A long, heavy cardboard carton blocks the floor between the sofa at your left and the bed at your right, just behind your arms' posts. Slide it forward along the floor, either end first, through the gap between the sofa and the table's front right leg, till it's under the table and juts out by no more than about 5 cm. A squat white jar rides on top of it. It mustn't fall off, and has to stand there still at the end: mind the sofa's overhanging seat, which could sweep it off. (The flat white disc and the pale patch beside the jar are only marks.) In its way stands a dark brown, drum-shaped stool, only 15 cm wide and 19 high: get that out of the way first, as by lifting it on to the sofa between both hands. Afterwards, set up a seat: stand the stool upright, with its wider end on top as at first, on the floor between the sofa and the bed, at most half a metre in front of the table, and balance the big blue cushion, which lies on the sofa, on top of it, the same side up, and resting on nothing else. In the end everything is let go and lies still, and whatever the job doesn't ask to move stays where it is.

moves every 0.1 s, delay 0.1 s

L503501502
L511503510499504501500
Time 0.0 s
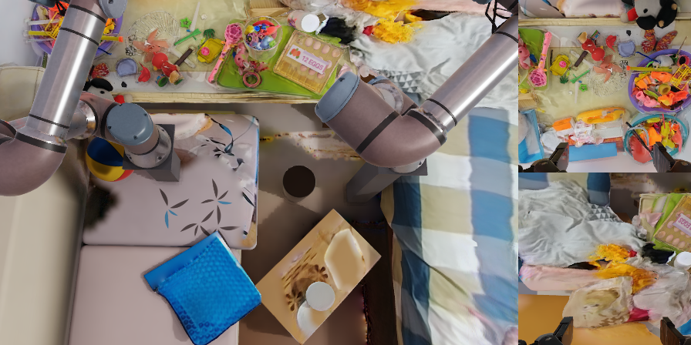C575 R636729454502588547400501501087 L394732458498589546400497501087

L524507521498508502500
L542513534497514503500
L563520547497520504500
L585528557496525505500
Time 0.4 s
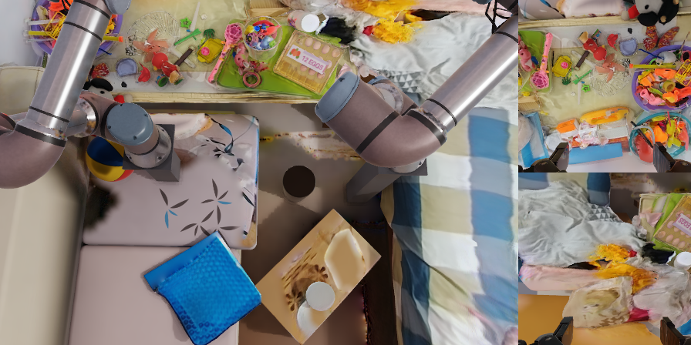C575 R636729454502588547400501501087 L399734462499590544400496507087

L608539563495531507500
L590533549496525506500
L608542549496529507500
L628554545495534507500
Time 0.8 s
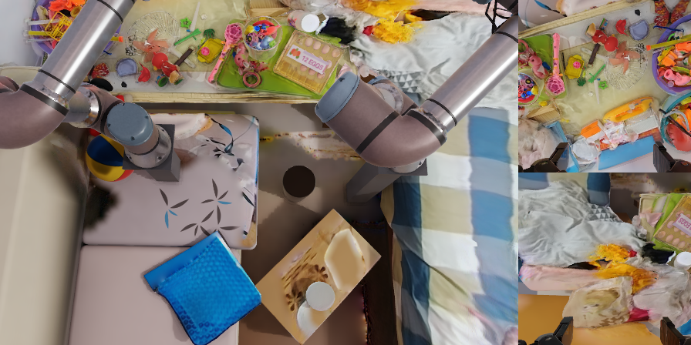C575 R636729454502588547400501501087 L421742476504591540405492529087

L606545535496528506500
L631560530496533507500
L599547519497525505500
L627565513496531507500
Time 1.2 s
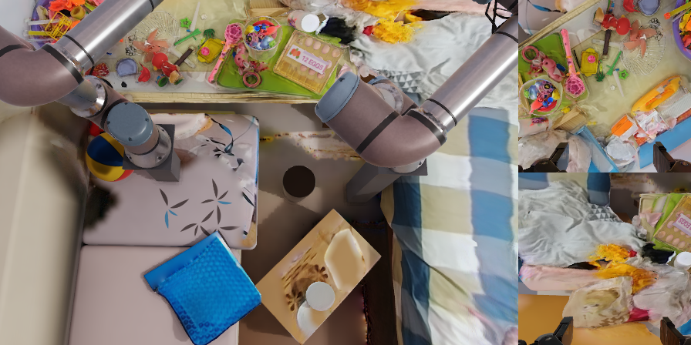C575 R636729454502588547400501501087 L448754485509593535416488552087

L598551507497524505500
L629572497497532507500
L601557494498525506500
L631581480497533508500
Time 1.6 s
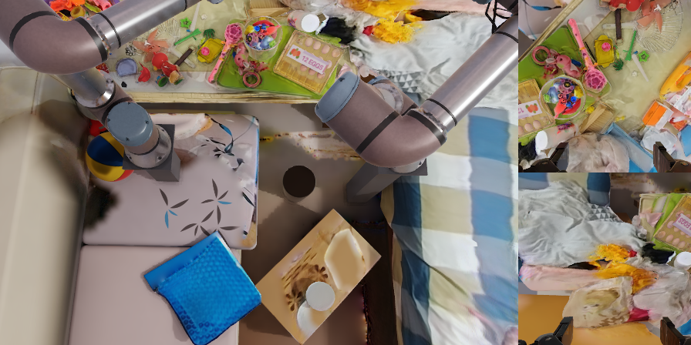C575 R636729454502588547400501501087 L475768487512595530431486571087

L602564481498526506500
L630590462497534508500
L600571467498527506500
L625598444497535508500
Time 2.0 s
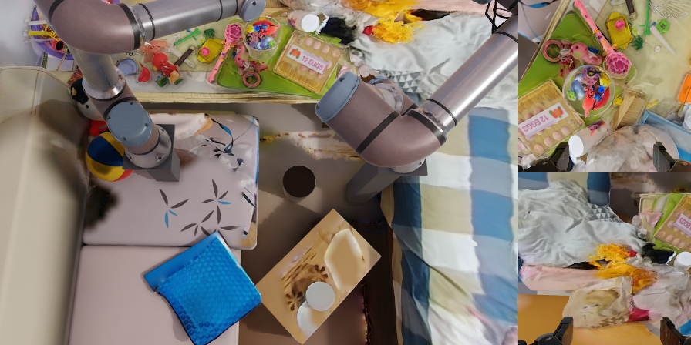C575 R636729454502588547400501501087 L503786482513596525451484586087

L595577453498527506500
L615605427498535508500
L586583440498527506500
L601611412498536508500
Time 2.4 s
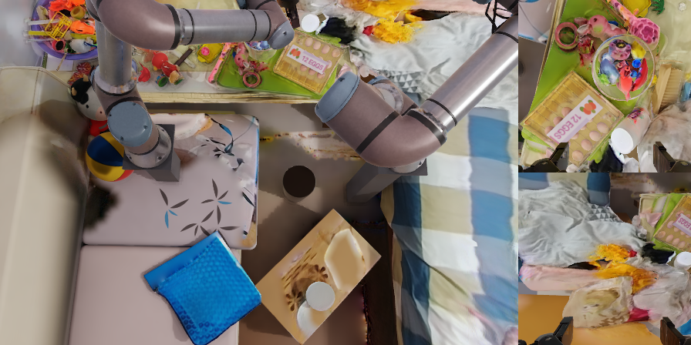C575 R636729454502588547400501501087 L529807469513597520476484596087

L575586429499528506500
L554565446499521504500
L562588421499527506500
L547570437499521504500
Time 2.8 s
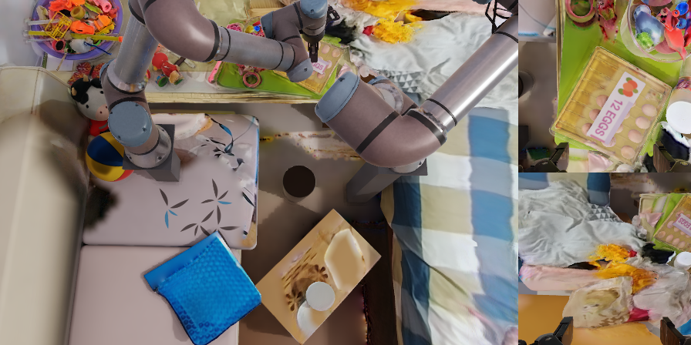C575 R636729454502588547400501501087 L548828452512598516500484599087

L559605401499531507500
L544584420499525505500
L546613390499533507500
L532588414499526505500
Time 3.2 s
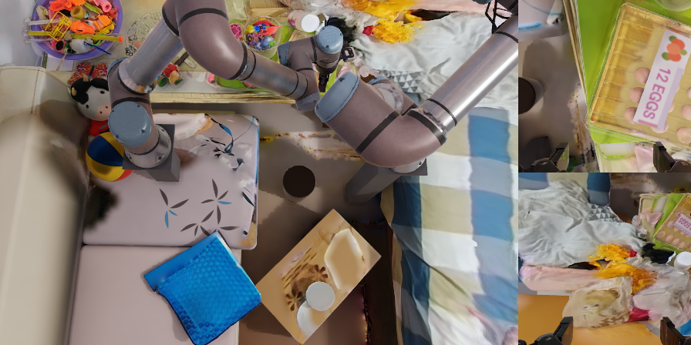C575 R636729454502588547400501501087 L561849433510599512522486596087

L528612388499533507500
L518586414500525505500
L510608392500532507500
L504583418500524505500
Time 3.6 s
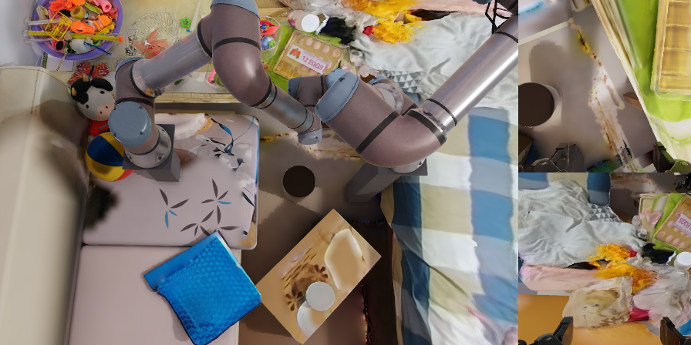C575 R636729454502588547400501501087 L568873409508599509546488588087

L495602399500530507500
L493578424500523505500
L482595409500528506500
L484572431500521505500
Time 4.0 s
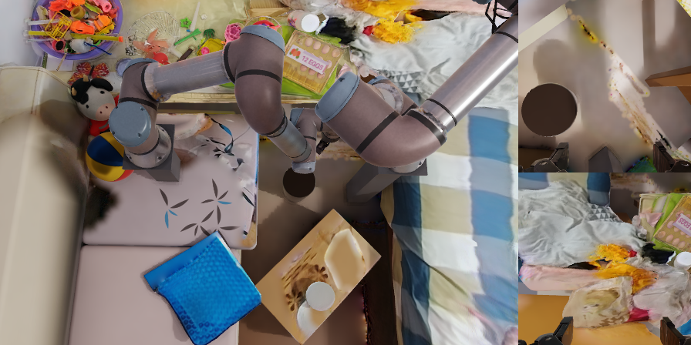C575 R636729454502588547400501501087 L568895387505600508565491576087

L473586420500526505500
L463594416500528506500
L468576432500523505500
L461579432500524505500
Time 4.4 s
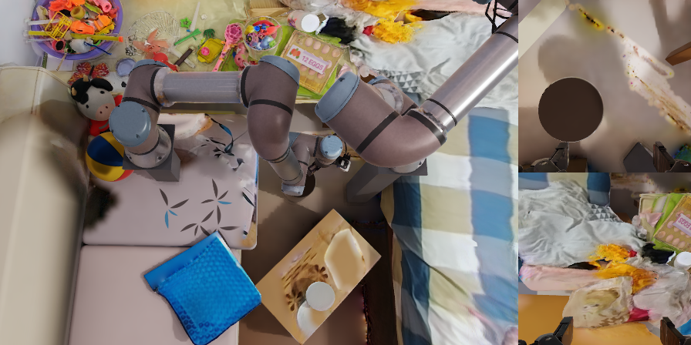C575 R636729454502588547400501501087 L562915368502600507580494560087

L457575438501523505500
L455572443501523505500
L458563452501520504500
L467548465500515503500
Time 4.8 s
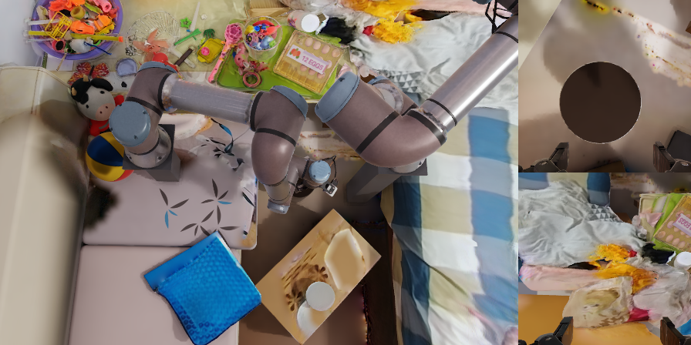C575 R636729454502588547400501501087 L552933353499600508590497544087

L478531478500510502500
L487518487500506501500
L493510493500503501500
L496505496
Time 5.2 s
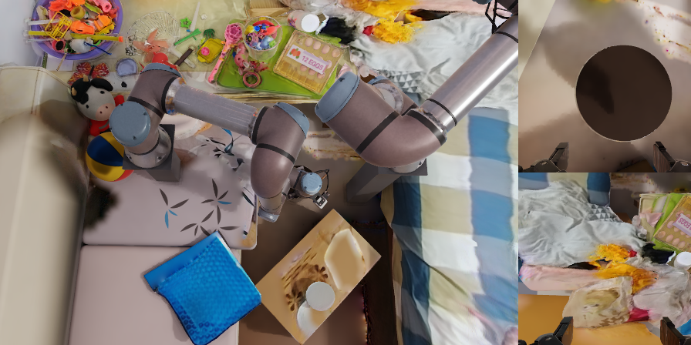C575 R636729454502588547400501501087 L546942346498600508594499534087

L498503498
L499502499
hold
hold
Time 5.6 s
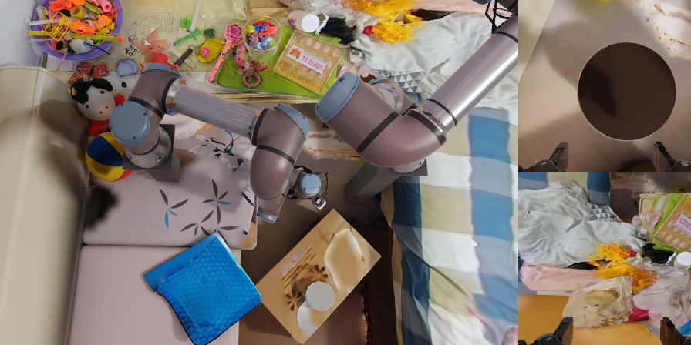C575 R636729454502588547400501501087 L545943346498600508594500534087

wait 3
R499503502500498500500
R496512508498494500500
R489526518497487500500
R480544529494478500500
R467564539492469499500
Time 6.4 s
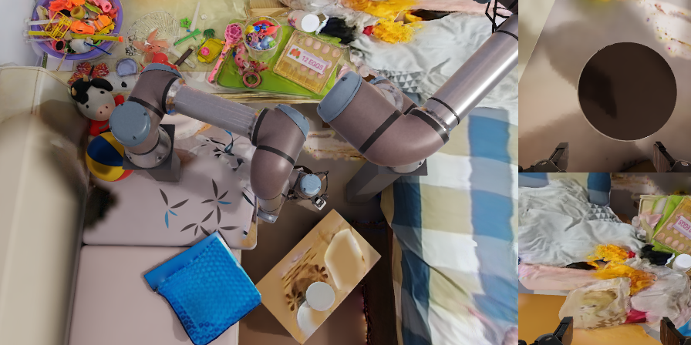C575 R635732456499589546400501497087 L545944346497600508594500534087

R451585546490459499500
R432606547489450499500
R441588536491460499500
R424603530490454499500
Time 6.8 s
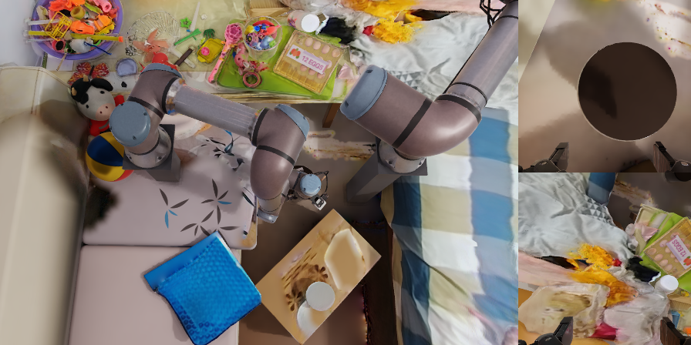C575 R625750467487592537406500466087 L545944346497600508594500534087

R406618518490448499500
R421597511492457499500
R402615497490449499500
R425586493493462500500
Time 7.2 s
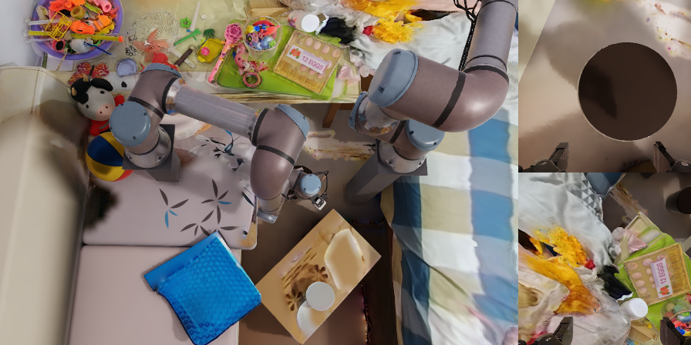C575 R606775473476595522426497433087 L545944346497600508594500534087

R406607476491453500500
R428582477493464500500
R408605455491454500500
R429580461493464500500
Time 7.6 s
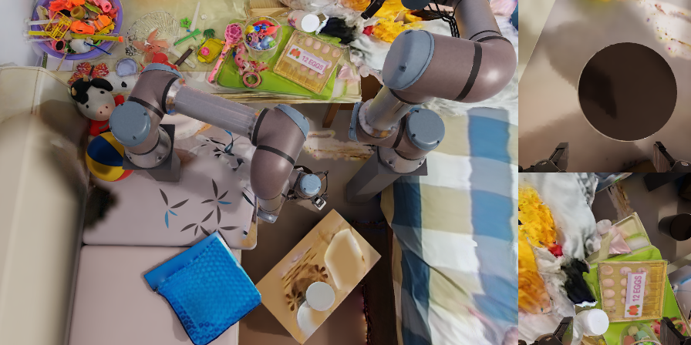C575 R586798470471595506454492412087 L545944346497600508594500534087

R413602435491453500500
R434578445493464500500
R423597416491454501500
R443574432493464501500
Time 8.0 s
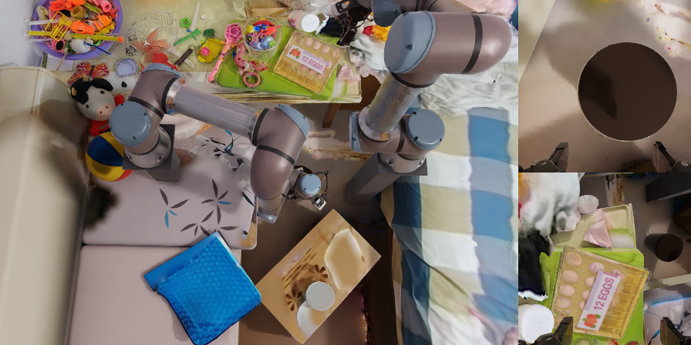C575 R566820458472595490487485402087 L545943346497600508594500534087

R437590402491454502500
R454568422493465501500
R453581392491456502500
R468561415493466501500
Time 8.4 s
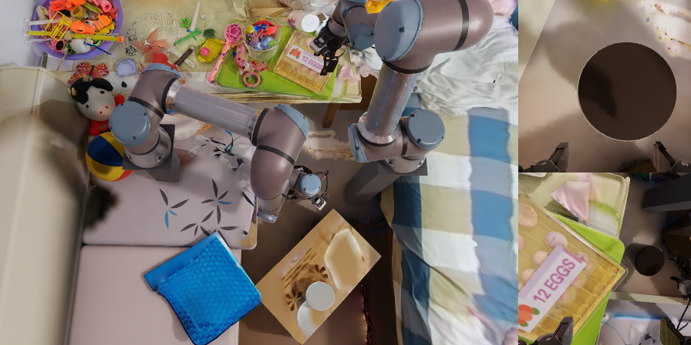C575 R551840438477594474520479404087 L545943346497600508594500534087

R471571389491458502500
R481553413493468501500
R488560391491461502500
R498562376490457502500
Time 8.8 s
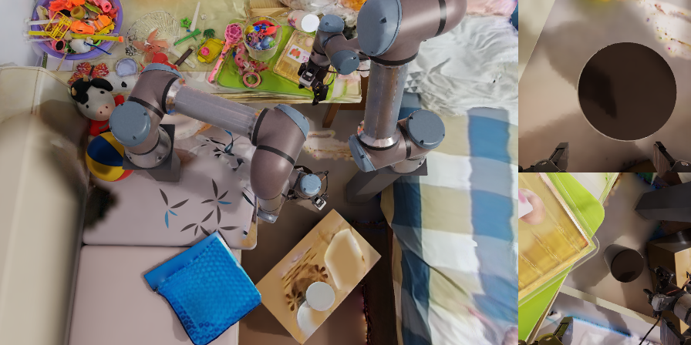C575 R543856415485591462549473417087 L545943346497600508594500534087

R502549398491465501500
R511548391490462501500
R520543394490463501500
R526539398490464501500
